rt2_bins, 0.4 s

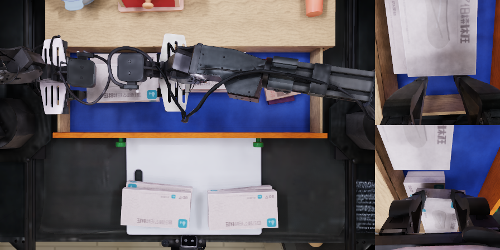R 102 61 113, 1 36 -93, -100 0 -1, 34. L 94 249 99, -1 -32 -95, -100 -1 1, 35. Camera 1 -3 755, -1 1 -100, 0 -100 -1

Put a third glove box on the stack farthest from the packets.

0 144 131 107 128 127 128 109 143 135 108 130 126 121 109
